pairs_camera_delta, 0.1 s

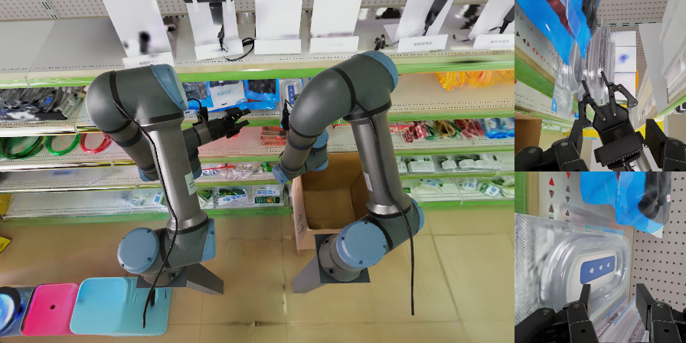R 167 -297 1151, -13 -59 80, -9 -80 -60, 42. L -39 -213 1041, 84 -41 36, 11 -53 -84, 58. Camera 953, -2 -46 -89

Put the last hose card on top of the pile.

R: position x=+4 y=+2 z=-10 rotation rx=+1.8 ry=+0.2 rz=+0.3 grip=+7 | L: position x=+0 y=+0 z=+0 rotation rx=+0.0 ry=+0.0 rz=+0.1 grip=-1
